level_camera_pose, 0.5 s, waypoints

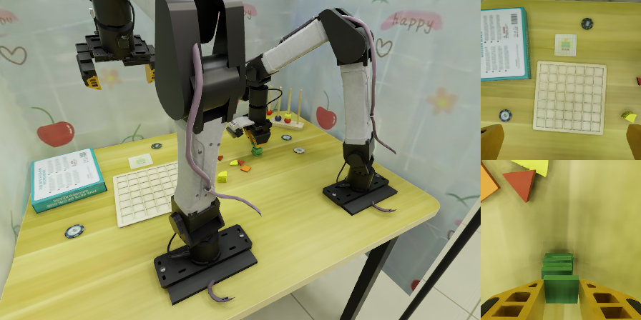R 53 428 746, -1 100 1, -48 -2 88, 24. L -250 163 552, -25 88 40, 87 2 50, 94. Camera 474, 0 56 83, 100 0 0
R513607436499600501452498588024 L438541388475588540587502550094

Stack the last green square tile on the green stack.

R514609436500600499452500588019
